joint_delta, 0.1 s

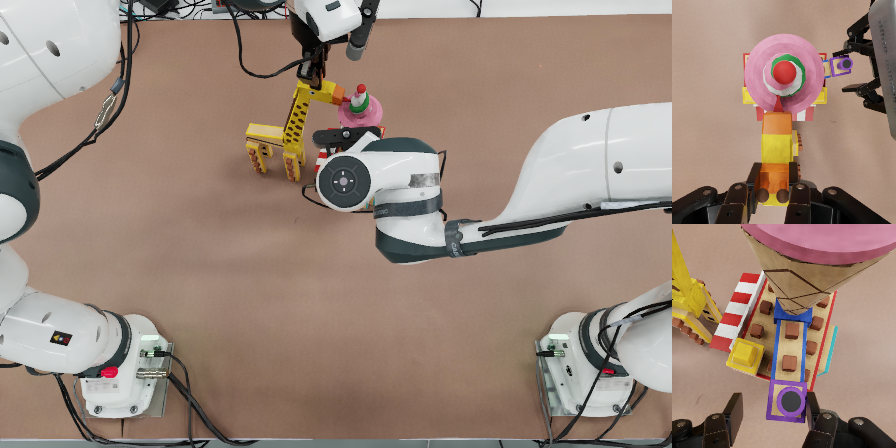R joints 37 12 31 -117 -41 127 90, 312 -1 216, 43 -5 -90, 5 -100 8, 57. L joints -16 19 -40 -80 14 94 51, 441 65 398, 1 2 -100, -96 28 0, 26. Camera -89 23 1038, 35 1 -94, 0 -100 -1

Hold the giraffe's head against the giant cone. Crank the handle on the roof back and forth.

R499498502502508495490499 L529472499467477516522474
